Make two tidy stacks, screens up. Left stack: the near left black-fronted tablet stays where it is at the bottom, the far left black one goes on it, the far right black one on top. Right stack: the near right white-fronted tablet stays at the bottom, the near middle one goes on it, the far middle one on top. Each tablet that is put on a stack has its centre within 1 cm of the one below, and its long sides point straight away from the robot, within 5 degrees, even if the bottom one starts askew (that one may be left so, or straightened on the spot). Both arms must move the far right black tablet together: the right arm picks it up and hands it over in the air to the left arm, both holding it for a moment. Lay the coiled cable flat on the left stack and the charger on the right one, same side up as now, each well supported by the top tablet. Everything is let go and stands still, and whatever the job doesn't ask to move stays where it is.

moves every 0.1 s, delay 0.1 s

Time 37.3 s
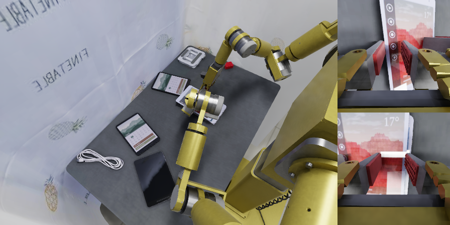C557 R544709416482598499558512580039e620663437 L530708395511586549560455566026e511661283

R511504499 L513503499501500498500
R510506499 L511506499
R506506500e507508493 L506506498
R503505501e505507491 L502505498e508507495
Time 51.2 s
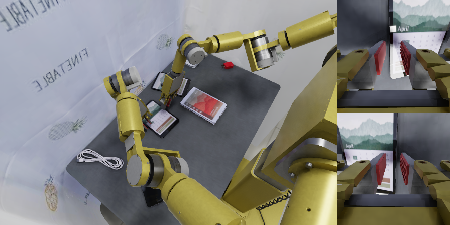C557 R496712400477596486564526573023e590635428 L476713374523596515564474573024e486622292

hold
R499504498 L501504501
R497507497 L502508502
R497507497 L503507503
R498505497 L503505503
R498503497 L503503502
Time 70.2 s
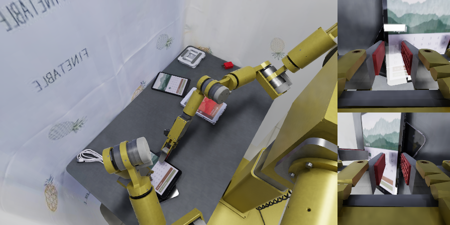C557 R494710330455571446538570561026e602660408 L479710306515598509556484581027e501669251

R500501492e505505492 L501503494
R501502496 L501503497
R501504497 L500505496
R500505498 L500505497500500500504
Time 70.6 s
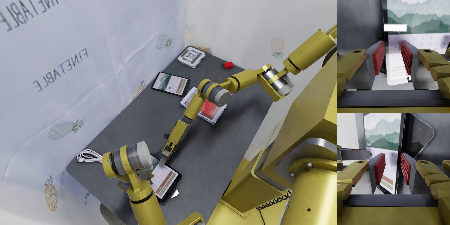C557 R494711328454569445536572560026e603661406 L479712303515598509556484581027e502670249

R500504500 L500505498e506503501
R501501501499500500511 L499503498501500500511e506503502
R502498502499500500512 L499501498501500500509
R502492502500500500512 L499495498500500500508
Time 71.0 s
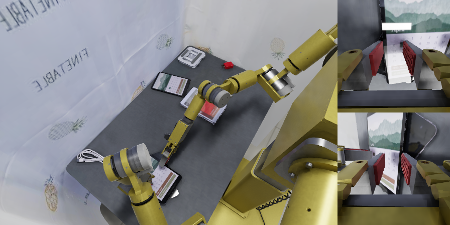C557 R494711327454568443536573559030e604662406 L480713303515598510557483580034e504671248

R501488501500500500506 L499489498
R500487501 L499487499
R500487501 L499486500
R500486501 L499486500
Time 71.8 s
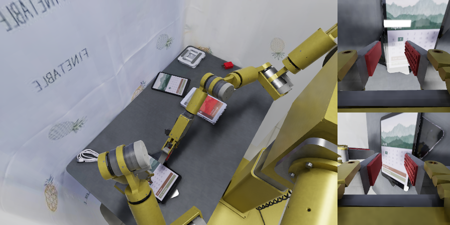C557 R494702327453568443535573558037e603660409 L479705302515598510557483580038e501669252

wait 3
R492509542506504498500e498496513
R479520634518512492500e493482542
R483513608513509494500e494484534
R488497627513512494500e496479540
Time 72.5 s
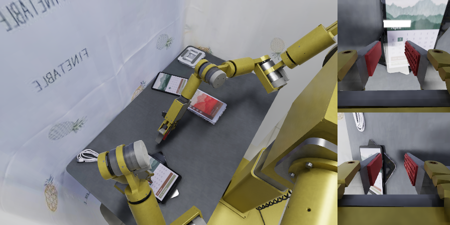C557 R490707357454578457545562564037e601657417 L479705302515598510557483580038e501669252

R495492634514513493500e496476541
R496491576508508497500e498486524
R499497514
hold
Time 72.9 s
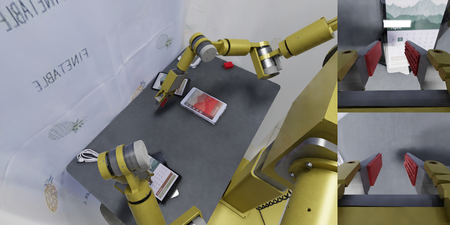C557 R488705395455586475558549565037e600650429 L479705302515598510557483580038e501669252

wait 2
R508504540504504498500e506502509
R533511628512515492500e520504527
R528509603510513493500e516503521
R545504615510516492500e519502524
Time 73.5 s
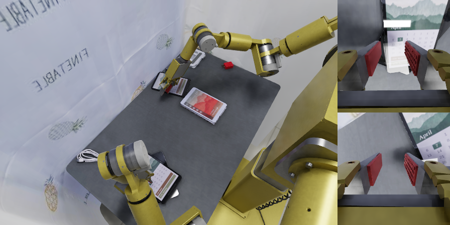C557 R496708423459590488568539562037e604651434 L479705302515598510557483580038e501669252

R556501619511516490500e521501524
R532500566506509495500e512500514
R505499512
hold
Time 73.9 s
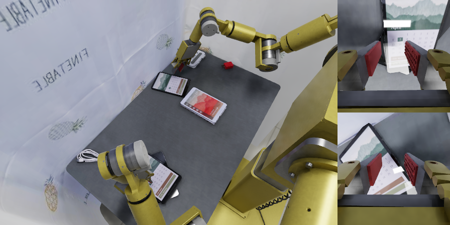C557 R511709457467594504580526554037e610651441 L479705302515598510557483580038e501669252

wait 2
R501504501500500500495
R502508501500500500495
R502509502500500500488
R502509502500500500491
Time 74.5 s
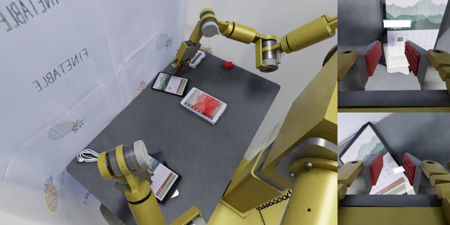C557 R511710457466594504580527554032e611652441 L479705302515598510557483580038e501669252

R502508501500500500490
R502508501500500500495
R501507500
R500506498
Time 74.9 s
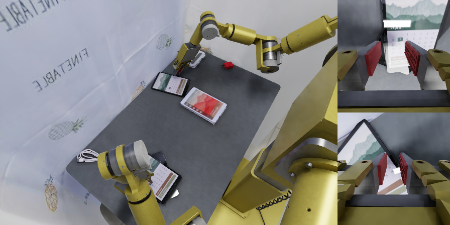C557 R511713457466594504580527554020e612653441 L479705302515598510557483580038e501669252

R498504495
R497502494
R495501491
R494501489
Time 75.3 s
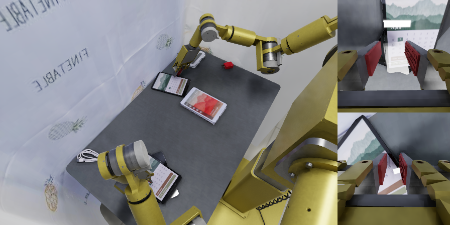C557 R510715456466594504580526554020e611654440 L479705302515598510557483580038e501669252

R493500488
R492500488
R492500488
R492500488
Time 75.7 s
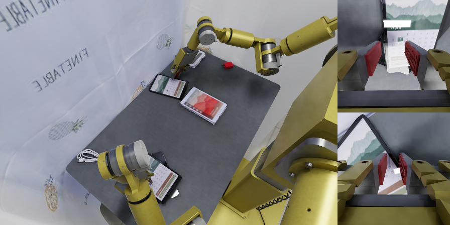C557 R507715452466594504580526554020e609653438 L479705302515598510557483580038e501669252

R492500489e494494501
R492500489e494493502
R493500490
R492500489
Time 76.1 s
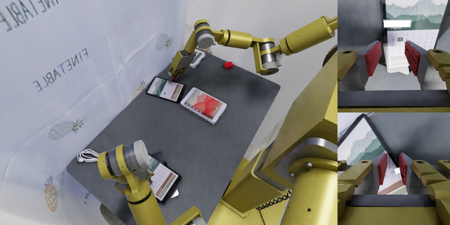C557 R504715447466594504580526554020e607652437 L479705302515598510557483580038e501669252

R491500489
R492500489
R492500489e493491501
R491500489e493490503
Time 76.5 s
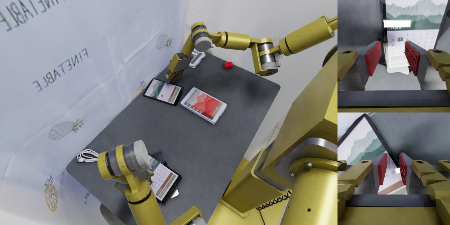C557 R500715442466594504580527554020e604650435 L479705302515598510557483580038e501669252

R492499490
R492500490
R491500489
R491500489
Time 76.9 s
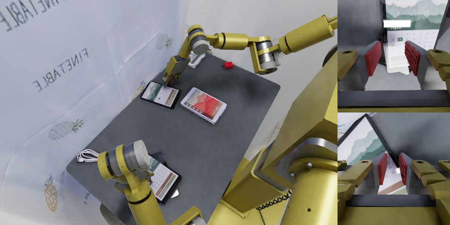C557 R497715438466594504580526554020e601648434 L479705302515598510557483580038e501669252

R491500489e492489502
R492500489e492488504
R496499490
R498499489
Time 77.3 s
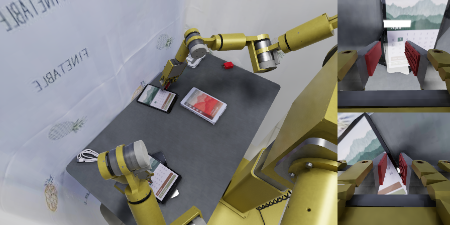C557 R494715432466594504580527554020e598645434 L479705302515598510557483580038e501669252

R498500492
R499501493e498495503
R501500491e499495504
R501500492
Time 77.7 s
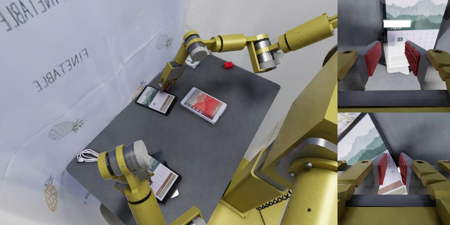C557 R493715428466594504580527554020e597644433 L479705302515598510557483580038e501669252

R500499493
R500498493
R500497494
R500498496
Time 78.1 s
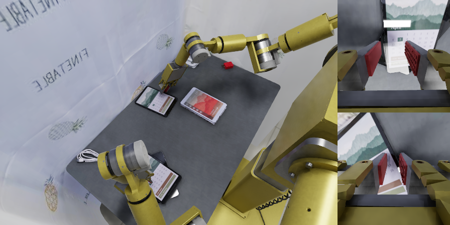C557 R493715426466594504580527554020e597644433 L479705302515598510557483580038e501669252

R499494499500501500511
R498489501500501500511
R497486501500500500518e495489506
R497486501500500500512e496488506
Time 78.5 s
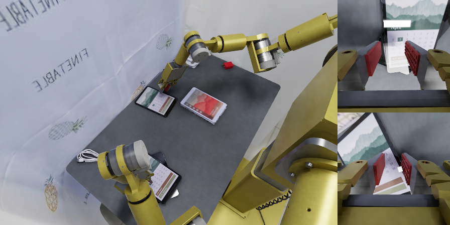C557 R493712425466594504580526554029e596643433 L479705302515598510557483580038e501669252

R499492503500500500508
R500497501
hold
hold
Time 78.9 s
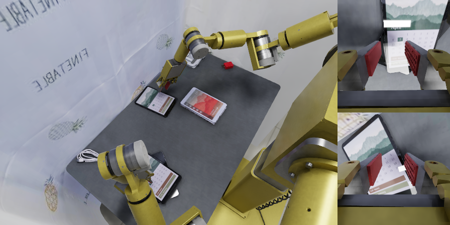C557 R492709425466594504580527554038e595640434 L479705302515598510557483580038e501669252

hold
R500501501500499499500e499498500
R500502501500495498500e497494501
R500502501500490497500e496489504
R501503503500486496500e494485505
R500501504499485496500e493481506
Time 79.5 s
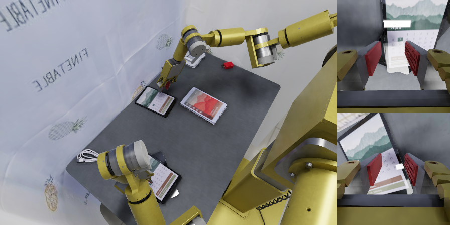C557 R493710425470595500574524563038e594636435 L479705302515598510557483580038e501669252

R500499505498484497500e493479506
R499496506498483498500e493478507
R498495506498484499500e493478506
R497493506498487500500e494479505
